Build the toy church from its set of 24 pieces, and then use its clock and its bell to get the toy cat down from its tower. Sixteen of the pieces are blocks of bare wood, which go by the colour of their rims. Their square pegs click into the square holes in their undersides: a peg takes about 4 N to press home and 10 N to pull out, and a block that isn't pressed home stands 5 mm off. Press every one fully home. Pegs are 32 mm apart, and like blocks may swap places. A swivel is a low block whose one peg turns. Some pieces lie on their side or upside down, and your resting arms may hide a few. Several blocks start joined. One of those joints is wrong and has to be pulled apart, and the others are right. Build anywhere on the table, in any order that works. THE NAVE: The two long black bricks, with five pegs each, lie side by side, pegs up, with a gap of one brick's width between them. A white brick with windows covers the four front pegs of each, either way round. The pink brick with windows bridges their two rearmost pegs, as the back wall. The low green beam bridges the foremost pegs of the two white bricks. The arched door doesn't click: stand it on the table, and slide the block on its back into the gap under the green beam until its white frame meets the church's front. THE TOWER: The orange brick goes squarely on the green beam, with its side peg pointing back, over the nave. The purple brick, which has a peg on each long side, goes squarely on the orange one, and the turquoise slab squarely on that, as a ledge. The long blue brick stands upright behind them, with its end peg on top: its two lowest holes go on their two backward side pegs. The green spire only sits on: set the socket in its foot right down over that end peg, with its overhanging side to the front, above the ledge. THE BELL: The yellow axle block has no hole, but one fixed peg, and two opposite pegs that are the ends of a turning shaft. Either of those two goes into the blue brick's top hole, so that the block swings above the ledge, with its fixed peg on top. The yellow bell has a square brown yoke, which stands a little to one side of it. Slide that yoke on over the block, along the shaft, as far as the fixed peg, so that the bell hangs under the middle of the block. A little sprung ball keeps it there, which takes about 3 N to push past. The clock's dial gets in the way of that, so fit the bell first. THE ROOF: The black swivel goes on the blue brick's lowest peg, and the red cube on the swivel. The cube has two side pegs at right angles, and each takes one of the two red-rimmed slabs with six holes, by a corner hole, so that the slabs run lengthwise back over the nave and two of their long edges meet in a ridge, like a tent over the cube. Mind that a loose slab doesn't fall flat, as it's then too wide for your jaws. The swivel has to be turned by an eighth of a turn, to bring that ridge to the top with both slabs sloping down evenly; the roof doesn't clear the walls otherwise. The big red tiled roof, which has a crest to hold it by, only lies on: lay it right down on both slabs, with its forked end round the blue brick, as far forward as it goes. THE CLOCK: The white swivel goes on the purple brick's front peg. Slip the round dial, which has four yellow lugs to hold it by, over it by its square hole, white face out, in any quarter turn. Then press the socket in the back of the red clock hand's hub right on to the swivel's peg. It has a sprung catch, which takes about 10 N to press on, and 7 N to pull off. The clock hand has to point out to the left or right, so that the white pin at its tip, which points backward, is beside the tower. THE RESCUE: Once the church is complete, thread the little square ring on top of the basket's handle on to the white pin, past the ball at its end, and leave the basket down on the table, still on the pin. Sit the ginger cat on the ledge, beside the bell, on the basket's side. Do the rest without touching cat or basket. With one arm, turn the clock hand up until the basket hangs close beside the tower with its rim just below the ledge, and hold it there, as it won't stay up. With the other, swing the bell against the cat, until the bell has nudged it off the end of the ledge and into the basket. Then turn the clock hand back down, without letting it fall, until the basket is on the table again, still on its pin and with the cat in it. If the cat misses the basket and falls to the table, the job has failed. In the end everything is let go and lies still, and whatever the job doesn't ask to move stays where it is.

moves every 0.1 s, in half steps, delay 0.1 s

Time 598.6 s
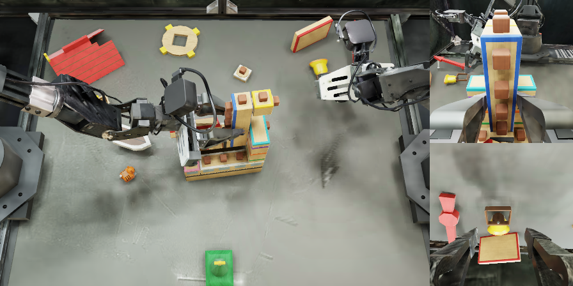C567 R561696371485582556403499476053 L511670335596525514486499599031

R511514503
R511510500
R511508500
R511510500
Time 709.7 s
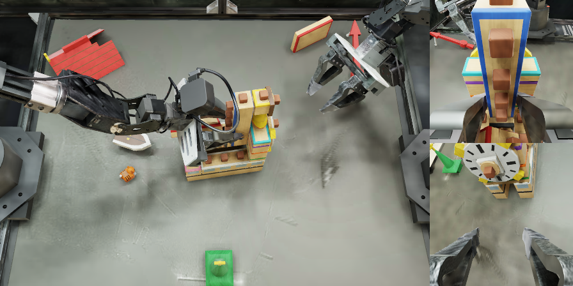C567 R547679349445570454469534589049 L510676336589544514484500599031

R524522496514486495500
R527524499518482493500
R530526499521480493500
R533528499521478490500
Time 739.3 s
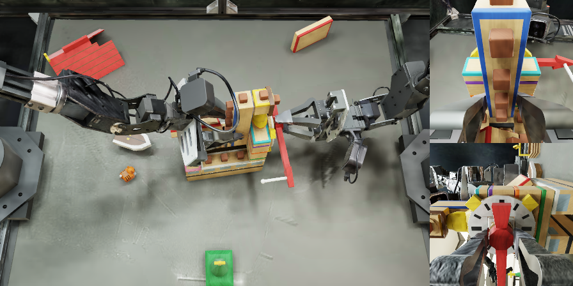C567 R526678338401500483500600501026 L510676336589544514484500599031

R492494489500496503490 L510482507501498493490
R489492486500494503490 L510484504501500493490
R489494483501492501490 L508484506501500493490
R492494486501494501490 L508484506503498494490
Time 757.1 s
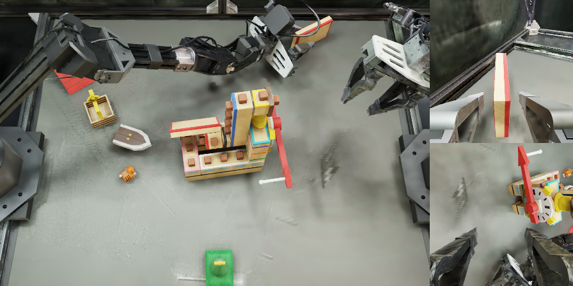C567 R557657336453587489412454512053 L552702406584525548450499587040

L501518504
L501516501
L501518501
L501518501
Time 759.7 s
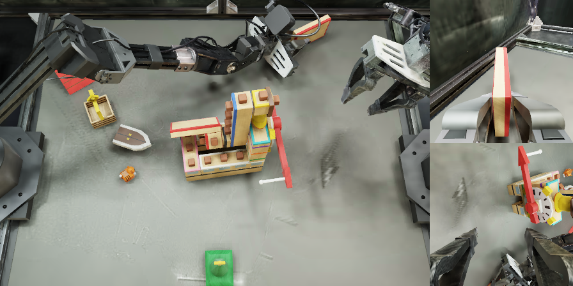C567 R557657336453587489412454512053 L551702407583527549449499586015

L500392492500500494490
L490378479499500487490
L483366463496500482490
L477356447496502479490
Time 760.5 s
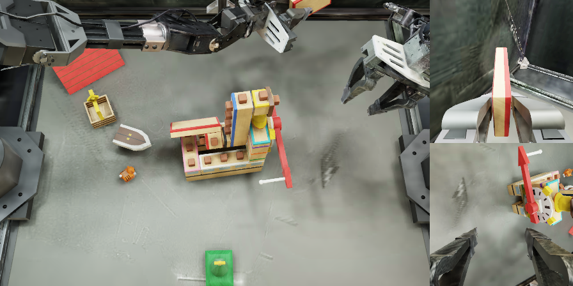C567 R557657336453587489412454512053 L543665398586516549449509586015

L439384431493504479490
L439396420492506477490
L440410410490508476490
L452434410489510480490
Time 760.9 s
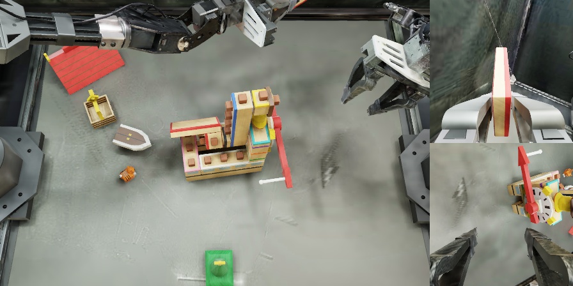C567 R557657336453587489412454512053 L532647387588507547452520586015

L461450412489512483490
L467462418490512484490
L481476443494508491490
L484482440494510491490
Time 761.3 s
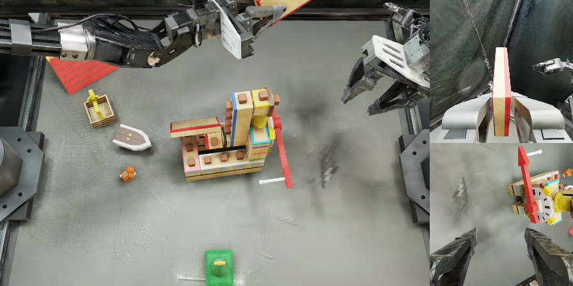C567 R557657336453587489412454512053 L525638374591500542460530587015

L481488432490512490490
L478484415487514487490
L488488433492512491490
L487492435490512493490
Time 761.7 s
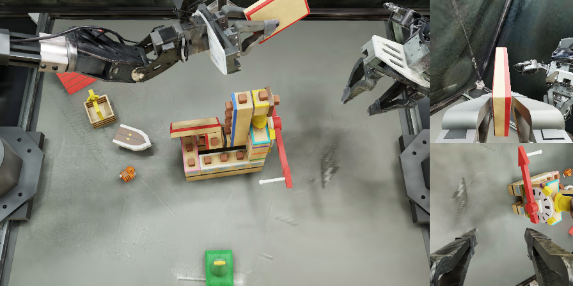C567 R557657336453587489412454512053 L522635363593496537467536587015

L482498430487512493490
L480496422489514491490
L477498413487518490490
L473498418486518491490
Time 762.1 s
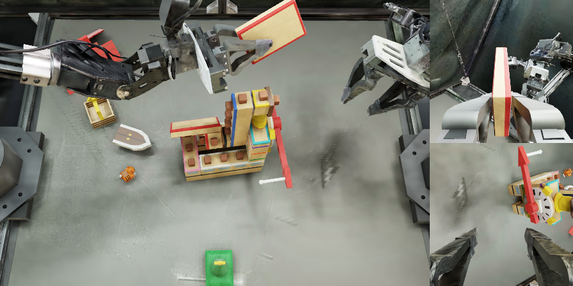C567 R557657336453587489412454512053 L518633352595494531475544586015

L473500423487516493490
L468502422487518493490
L464506420485518493490
L461508420485520493490
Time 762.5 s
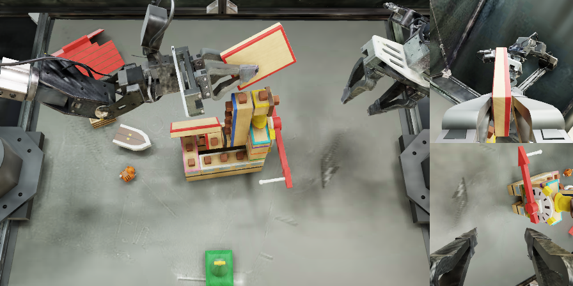C567 R557657336453587489412454512053 L513632339597490522486553584015

L460520422483520497490
L460530422483520500490
L460540425483520503490
L474530447490514501490
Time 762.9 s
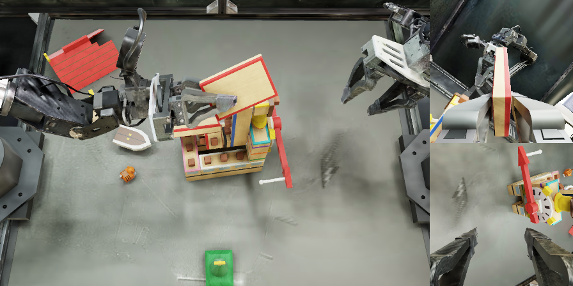C567 R557657336453587489412454512053 L505633326598488513497562578015

L478546454490512507490
L475562457489512511490
L472576449487516515490
L481556463491512511490
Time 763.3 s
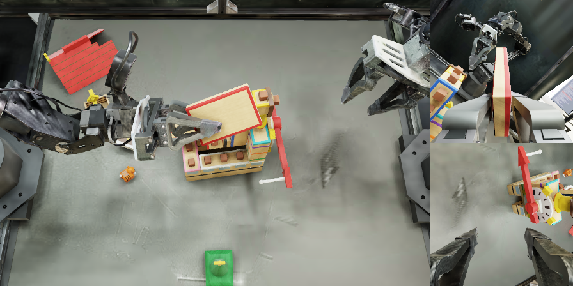C567 R557657336453587489412454512053 L500640319599492507501568573015

L483564472493510515490
L485580473491508520490
L483590472491508523490
L479598470493510524490
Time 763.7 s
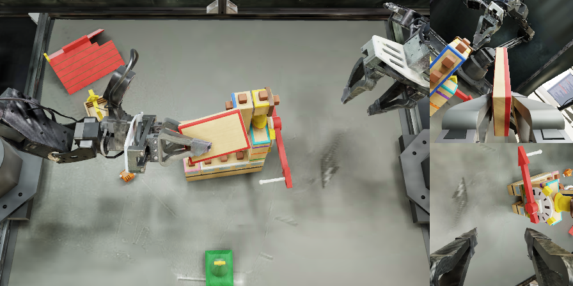C567 R557657336453587489412454512053 L497649315600498502500573569015

L476600473493508524490
L478592477493508524490
L478590488496506521490
L477588500497506520490
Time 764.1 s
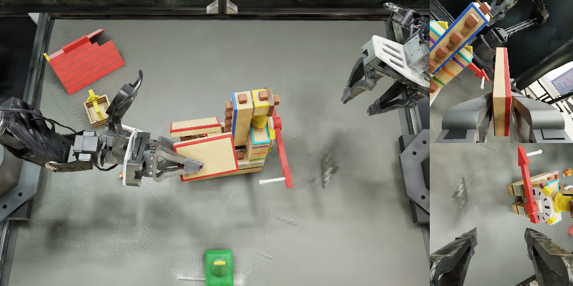C567 R557657336453587489412454512053 L493661311600509498494576565015

L480584517500504514490
L485574531498500510490
L491556528501500507490
L491550523501500507490
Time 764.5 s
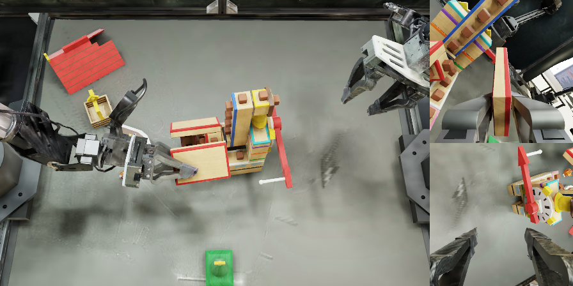C567 R557657336453587489412454512053 L491671313599514496492577564015

L491548520500500506490
L491544520
L493534513
L493532513500500506490
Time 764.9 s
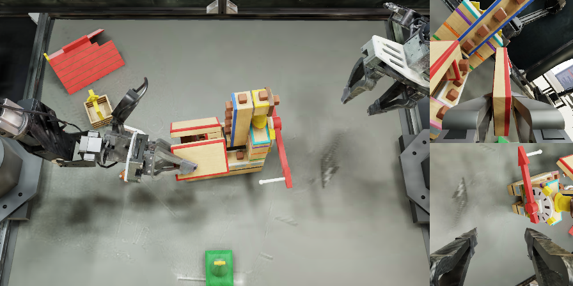C567 R557657336453587489412454512053 L491675317599513496492577564015

L491534511500500508490
L493532513499500507490
L491534511499500507490
L493534513500500506490
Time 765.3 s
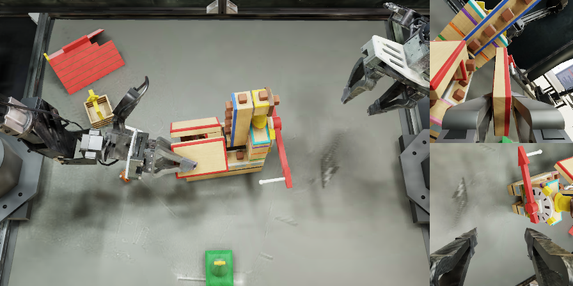C567 R557657336453587489412454512053 L490677318599514495492577564015

L491534511500500506490
L493528510500498506490
L493524504499500507490
L491522503499500507490
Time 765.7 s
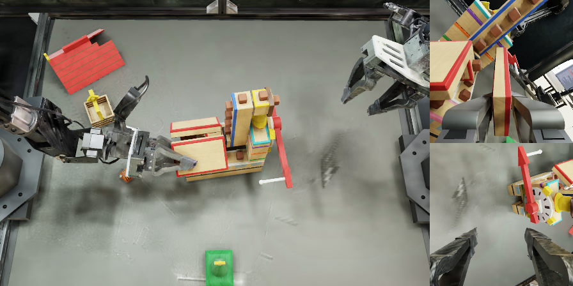C567 R557657336453587489412454512053 L490679319599513495493576564015

L493522504500498508490
L491522503500498508490
L494518503
L497510500
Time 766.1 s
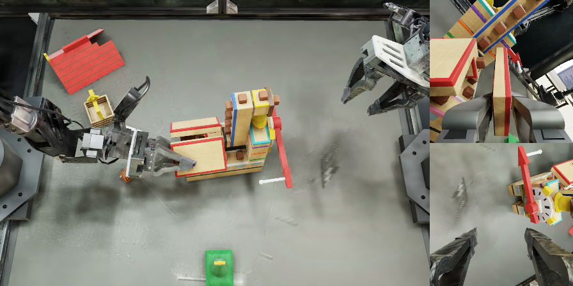C567 R557657336453587489412454512053 L490680319599516496491576564015

L497508500
L499506501
hold
hold
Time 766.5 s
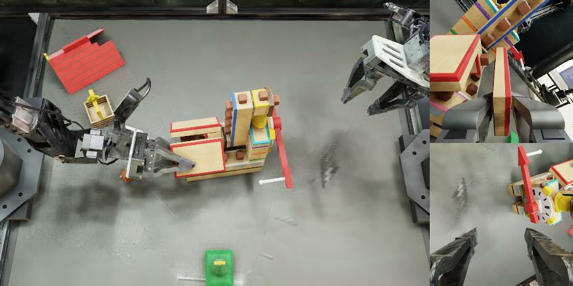C567 R557657336453587489412454512053 L489682319598517496490576564015

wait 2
L501500501
L501502504
L501502507
L501502510
L500504508
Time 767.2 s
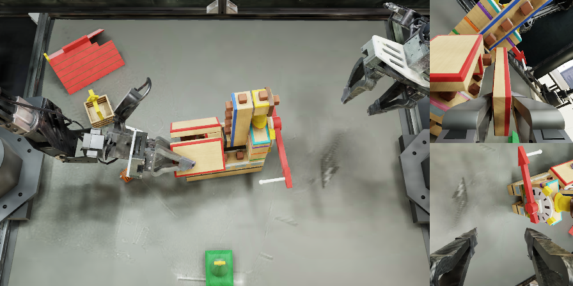C567 R557657336453587489412454512053 L489682320598518496489576564015

L501500507
L504498504
hold
L503498500
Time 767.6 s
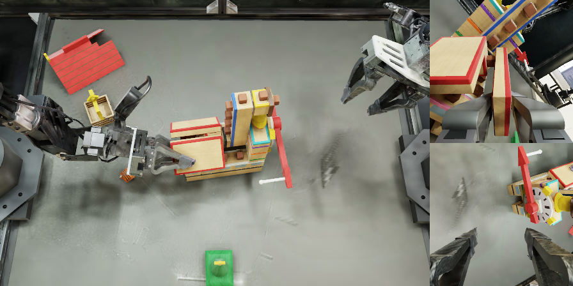C567 R557657336453587489412454512053 L489683321598518496489576564015

hold
L503496500
L504496501
hold
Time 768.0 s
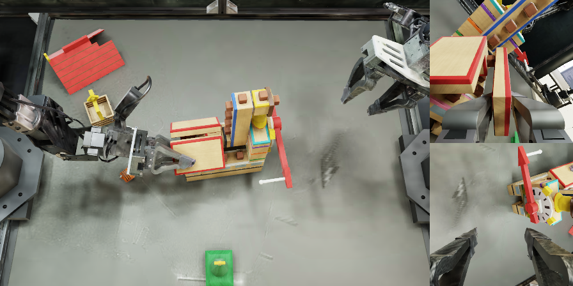C567 R557657336453587489412454512053 L489683321598518496489576564015

hold
L503496500
L503496500
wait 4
L500502500
L500500503
hold
L501502501
L501504501
L500504503
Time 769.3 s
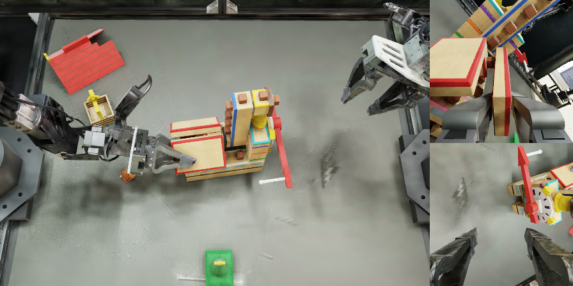C567 R557657336453587489412454512053 L489683322598517496489576564015

L500504503
L500504503
L500506503
hold
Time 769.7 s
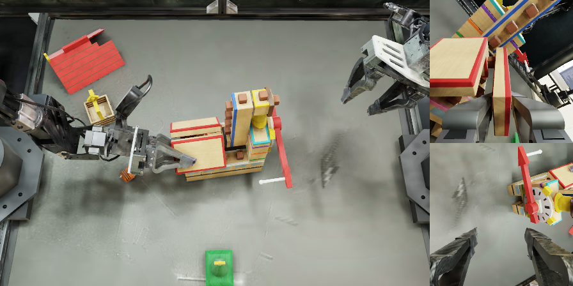C567 R557657336453587489412454512053 L490683322598517496489576564015

hold
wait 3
L499502501
hold
L500504503
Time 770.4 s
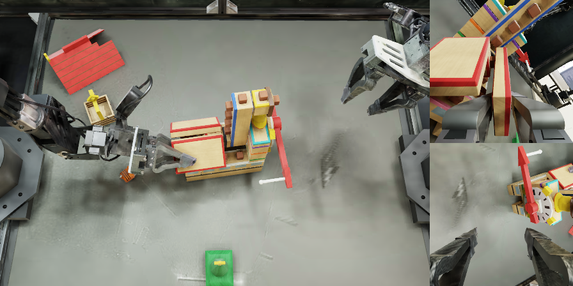C567 R557657336453587489412454512053 L489684322598517496489576564015

L500504503
L499502504
L499500504
L497504503
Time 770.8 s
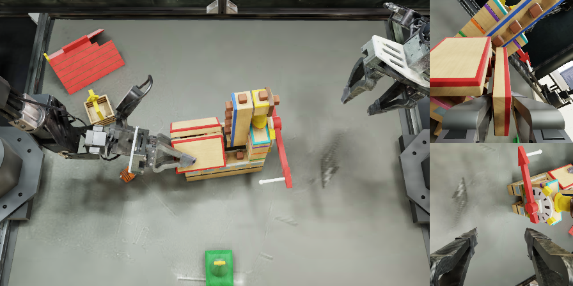C567 R557657336453587489412454512053 L489684322598517496490576564015

hold
L499502504
L497502503
L497502503
hold
L499502501499498501517
L499502501499498501517
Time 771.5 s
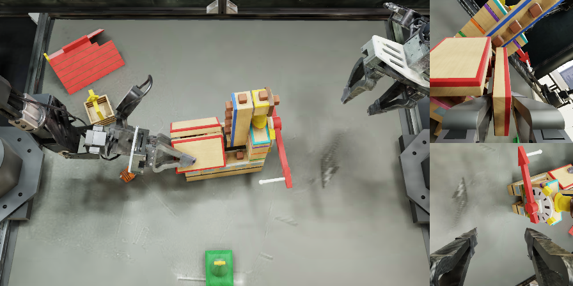C567 R557657336453587489412454512053 L489684323598517496490576564016

L499500501500500500514
L497500497
hold
L499500496
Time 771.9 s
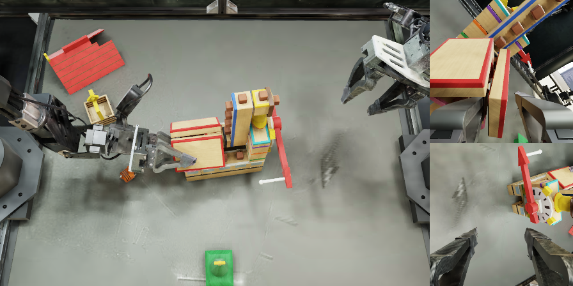C567 R557657336453587489412454512053 L489684323598517496489576564031

L499500496
L486496497
L473496501
L460488505
L453486507
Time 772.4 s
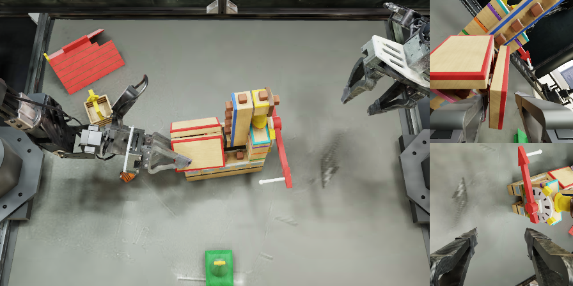C567 R557657336453587489412454512053 L486684323598518496489576564031

L443484505
L439484506501498499500
L450478506510500502523
L463472508520502506523
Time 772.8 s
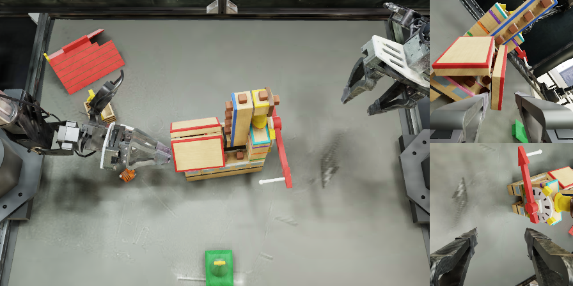C567 R557657336453587489412454512053 L477682324598517496489576564036

L479472510527502510513
L490474510530502510500
L496476510528502512500
L500474508528504512500
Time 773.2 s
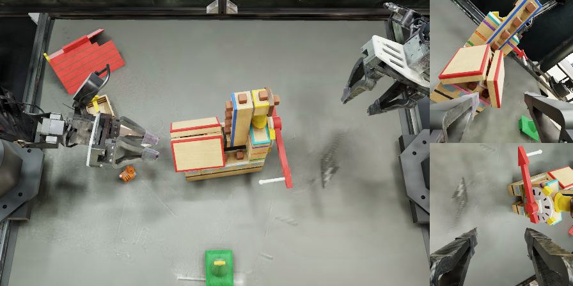C567 R557657336453587489412454512053 L473677325597523498486565575054

L507472507530504510500
L513470507531504509500
L521476507530504507500
L525480506528504506500
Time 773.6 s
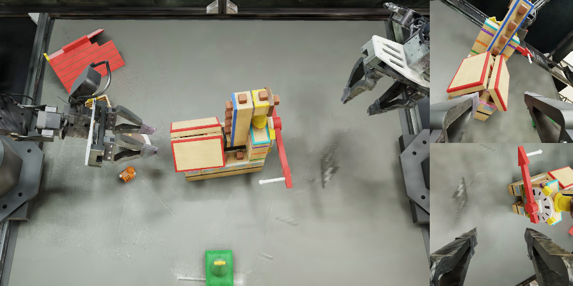C567 R557657336453587489412454512053 L473673327596529501484549585054

L532488507528502506500
L540488506530502505500
L545496506528502506500
L545498506527502505500
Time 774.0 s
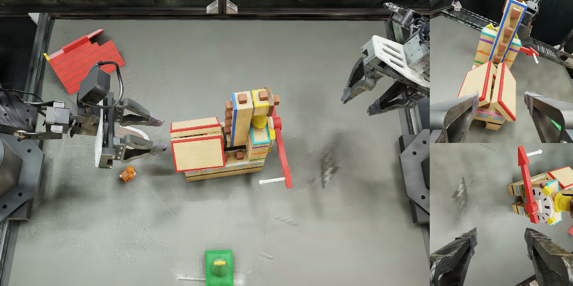C567 R557657336453587489412454512053 L477672329594532506483531594054

L547500508527502505500
L548500506527502505500
L548500506527502505500
L549500505524502505500
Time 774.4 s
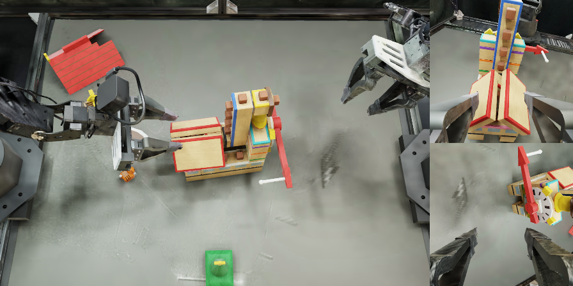C567 R557657336453587489412454512053 L483673331593534512483513598054

L549502505518502504500
L548502503511502506500
L534502500507502504500
L530502499503502506500
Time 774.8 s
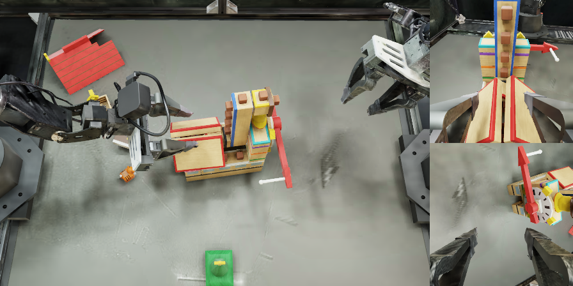C567 R557657336453587489412454512053 L490674333592537515483501599054

L528502498
L530500499500502503500
L523498497
L521498499501500501500
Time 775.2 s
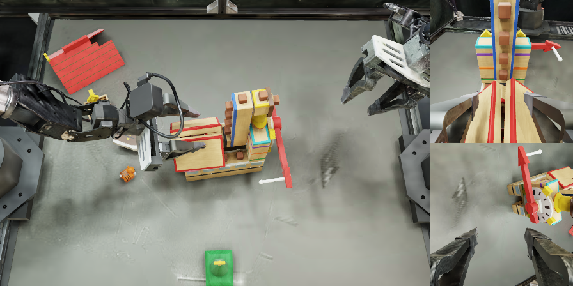C567 R557657336453587489412454512053 L493675333591539515484500599054

L523498500500500503500
L525500500
L525500500499502504500
L520498497
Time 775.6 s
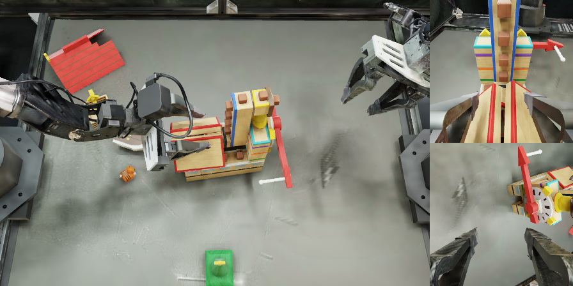C567 R557657336453587489412454512053 L495676334590541515484499599054

L514496500
L510494502
L510494502
L511492500
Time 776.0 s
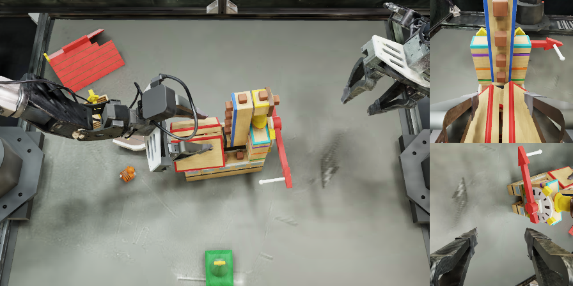C567 R557657336453587489412454512053 L496677333589543514485499599054

L510494502
L507494501
L503498500
hold
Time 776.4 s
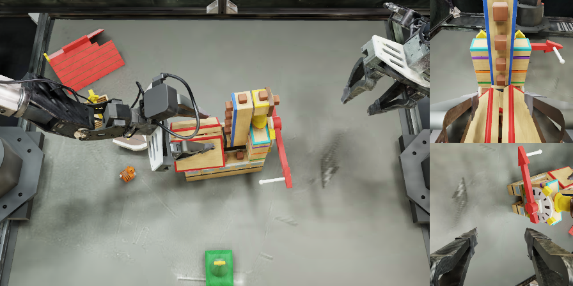C567 R557657336453587489412454512053 L497676333590542514485499599054

hold
hold
L500500508
L498502513
L497506514
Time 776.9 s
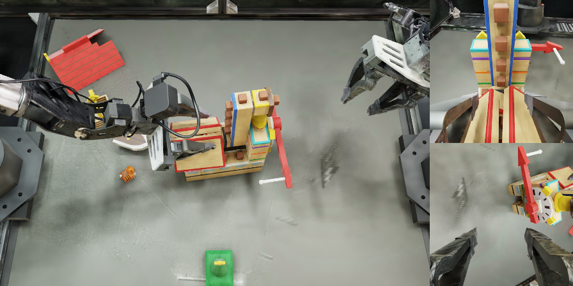C567 R557657336453587489412454512053 L497676334590542514485500599054

L496506510
L497506506
L496510507
L491512506501498501500
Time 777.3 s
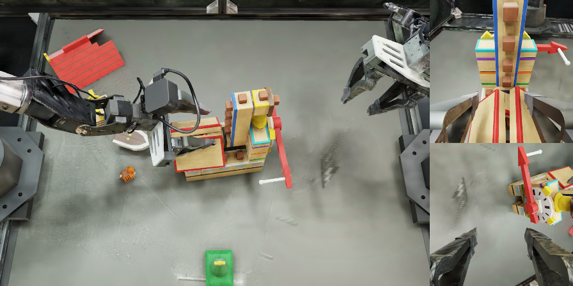C567 R557657336453587489412454512053 L497676336590542514485500599054

L493510507
L491512503
L490514501
L490512501
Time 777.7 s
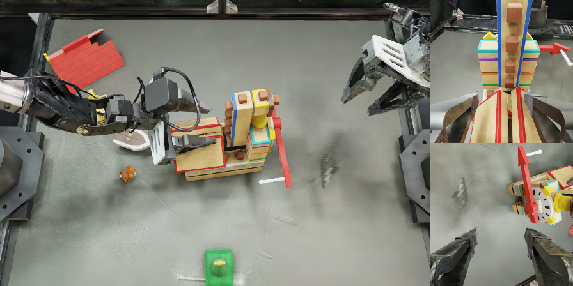C567 R557657336453587489412454512053 L498676336590541515484500599054

L490514501
L489516503500500506500
L489516506500498506500
L489518508500498506500
L487520510500498506500
L487522513499496507500
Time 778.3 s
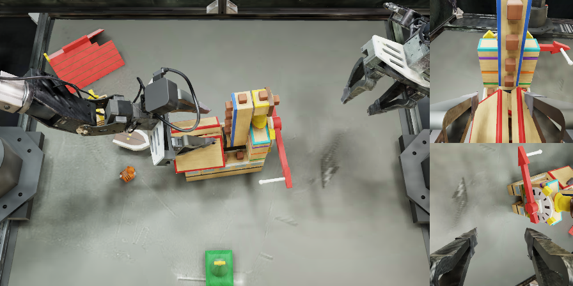C567 R557657336453587489412454512053 L497677336590541514484500599054

L487522515499496507500
L486522517499496507500
L486522520499494507500
L486522520499494507500
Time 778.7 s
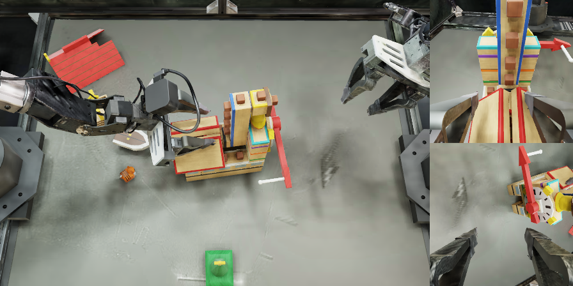C567 R557657336453587489412454512053 L497677336590542514485500599055

L486520517500494506500
L486520517500496506500
L487518515501496507500
L488518517500496506500
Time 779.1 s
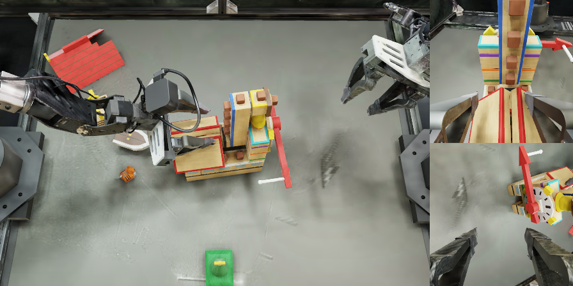C567 R557657336453587489412454512053 L497678337589542515484500599055

L487518515500496506500
L489514514
L490514513
L490514513
L490514513
L490512513
L491510511
L490514513
L490514513
L490512513
L490512513
L490514513499496504500
L491512511
L490514513
L493512510
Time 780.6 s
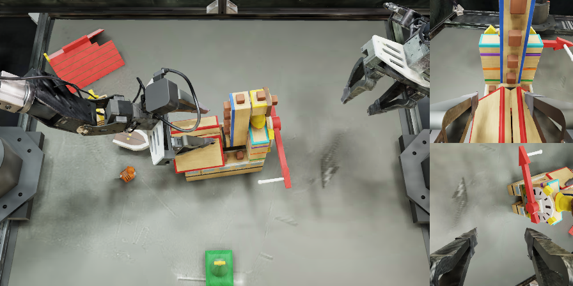C567 R557657336453587489412454512053 L497678337589543515484500599055

L494510508500498503500
L494508508
L497506506500500500500
L497508506
L496512501
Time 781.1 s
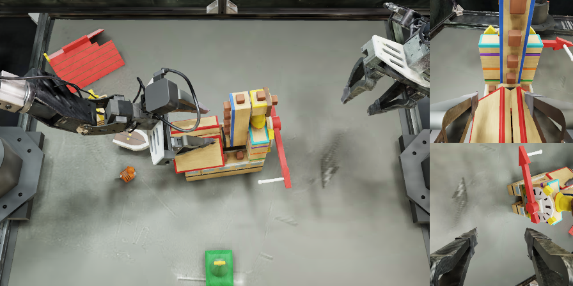C567 R557657336453587489412454512053 L497678337589542514484500599055

L496510504
L496512504
L496510504
L496510504
